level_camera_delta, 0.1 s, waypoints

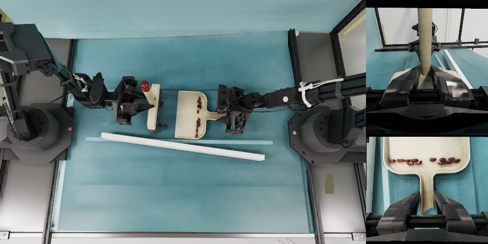R 145 777 225, -52 85 4, 7 0 100, 25. L -82 683 242, 98 -18 -9, -9 1 -100, 18. Camera 795, 3 97 25, 100 -3 0

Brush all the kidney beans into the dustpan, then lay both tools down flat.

R504507497499498497475 L531503496500501503482
